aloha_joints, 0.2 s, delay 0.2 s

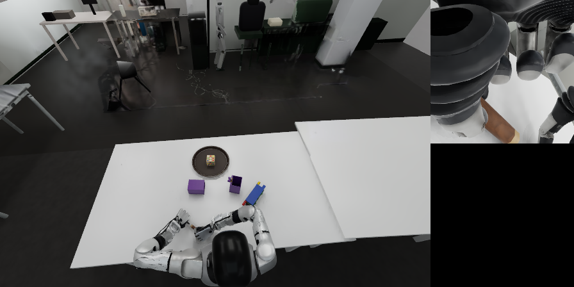R joints -68 -12 115 11 -84 9 -27, 177 142 10, 45 56 -69, 78 -62 0, 14, tips -5 -86 129, -7 -113 129, 4 -79 86, 19 -84 84, 33 -87 74. L joints -33 87 -87 -22 42 18 10, 241 224 11, 16 22 -96, 78 -63 -1, 13, tips -10 82 132, -12 108 132, -1 79 85, 14 83 83, 28 83 77. Camera -73 42 1062, 64 -2 -77, -6 -100 -2
[-0.574, 1.524, -1.523, -0.382, 0.732, 0.317, 0.182, 0.15, -0.010, 0.082, 0.132, -0.012, 0.108, 0.132, -0.001, 0.079, 0.085, 0.014, 0.083, 0.083, 0.028, 0.083, 0.077, -1.184, -0.212, 2.001, 0.196, -1.460, 0.163, -0.476, 0.16, -0.005, -0.086, 0.129, -0.007, -0.113, 0.129, 0.004, -0.079, 0.086, 0.019, -0.084, 0.084, 0.033, -0.087, 0.074]

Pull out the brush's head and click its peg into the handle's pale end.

[-0.578, 1.533, -1.515, -0.388, 0.719, 0.317, 0.178, 0.00, -0.010, 0.082, 0.132, -0.012, 0.108, 0.132, -0.001, 0.079, 0.085, 0.014, 0.083, 0.083, 0.028, 0.083, 0.077, -1.184, -0.212, 2.001, 0.196, -1.460, 0.163, -0.476, 0.00, -0.005, -0.086, 0.129, -0.007, -0.113, 0.129, 0.004, -0.079, 0.086, 0.019, -0.084, 0.084, 0.033, -0.087, 0.074]
